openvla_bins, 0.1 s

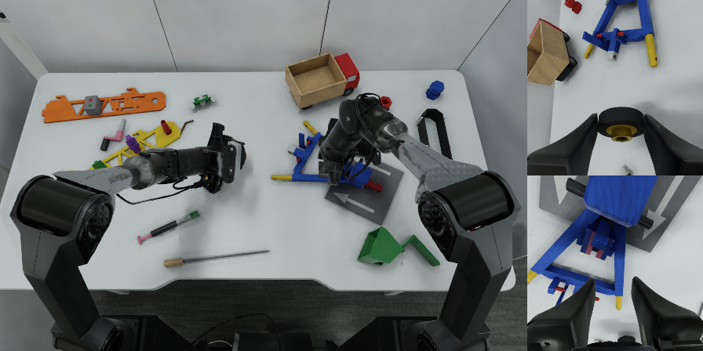R 136 -21 856, -16 40 90, -7 91 -41, 38. L -60 -46 876, 60 -12 79, -9 97 22, 49. Camera 847, -2 -40 -92

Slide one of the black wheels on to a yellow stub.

128 128 128 128 128 128 97 134 131 127 120 140 129 16
